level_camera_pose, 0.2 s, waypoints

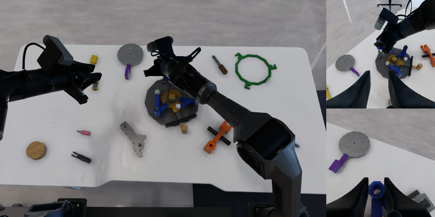R -12 702 473, -24 71 66, 94 -2 35, 20. L -182 533 329, 64 57 51, 62 -1 -78, 24. Camera 852, -1 92 40, 100 1 0
R497675368476571566594498535020 L455633332564557551562499422024

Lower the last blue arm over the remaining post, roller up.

R498678369476570567594499534000 L455633331566557549560500420025
